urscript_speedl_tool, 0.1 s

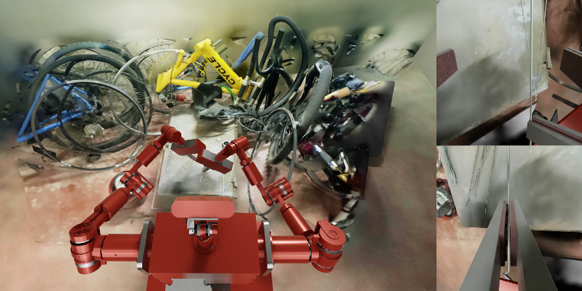R -76 1184 652, -42 89 15, 87 45 -20, 2. L -89 1194 729, 50 87 3, 85 -48 -23, 94. Camera 1325, 0 83 56, 100 0 0

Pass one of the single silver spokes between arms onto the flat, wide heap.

speedl(in_tool([0.000, 0.000, 0.000, 0.00, 0.00, 0.00]), a=5) # right
rq_move(255) # right
speedl(in_tool([0.044, 0.039, 0.024, -0.11, 0.10, -0.06]), a=5) # left
rq_move(1) # left
